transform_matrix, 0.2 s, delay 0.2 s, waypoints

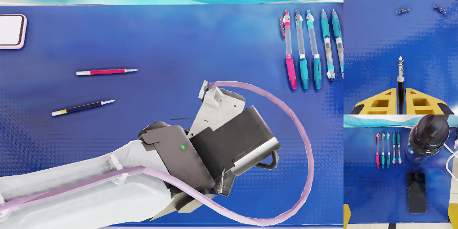R 270 -276 313, 47 0 -88, 0 -100 1, 93. L 213 -29 60, 46 -11 -88, -35 -94 -7, 4. Camera 9 -1 714, 37 3 -93, 1 -100 -3
right matrix: 0.880 0.001 0.474 0.270 0.004 -1.000 -0.005 -0.276 0.474 0.006 -0.880 0.313; gripper: 0.093
left matrix: 0.820 -0.347 0.456 0.213 -0.336 -0.936 -0.107 -0.029 0.464 -0.066 -0.883 0.060; gripper: 0.004

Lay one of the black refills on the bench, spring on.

right matrix: 0.880 0.001 0.475 0.270 0.004 -1.000 -0.005 -0.276 0.475 0.006 -0.880 0.313
left matrix: 0.929 0.003 0.371 0.234 0.003 -1.000 0.002 -0.036 0.371 -0.001 -0.929 0.075; gripper: 0.000
